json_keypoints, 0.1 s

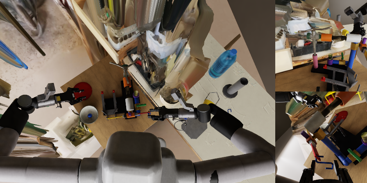R 273 -71 120, 2 94 -34, 77 -23 -59, 42. L 361 288 137, 32 -88 -36, -94 -34 1, 31. Camera 46 10 1223, 30 -1 -95, 3 -100 1
{"right": {"points": [270.9, -183.6, 160.3, 249.7, -63.6, 138.0, 297.2, -77.7, 101.6]}, "left": {"points": [322.5, 393.3, 180.3, 337.0, 279.6, 136.8, 384.4, 297.0, 136.4]}}

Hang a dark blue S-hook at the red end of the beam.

{"right": {"points": [270.7, -183.7, 160.2, 245.6, -62.5, 141.0, 301.0, -79.0, 98.4]}, "left": {"points": [332.2, 387.2, 178.6, 329.2, 271.8, 124.5, 409.9, 302.2, 123.9]}}
